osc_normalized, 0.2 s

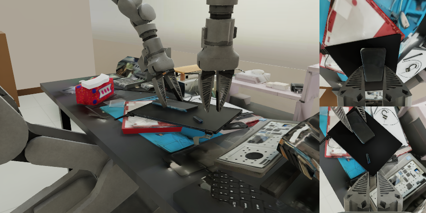R 540 -295 111, 6 7 -100, 89 -46 2, 25. L 581 -53 52, 8 -48 -87, 98 18 -1, 74. Camera 36 -763 356, 53 77 -34, 82 -57 0

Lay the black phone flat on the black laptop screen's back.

[0.000, 0.000, 0.000, 0.000, 0.000, 0.000, 0.56, -0.001, 0.004, -0.005, 0.000, 0.000, 0.000, -0.06]
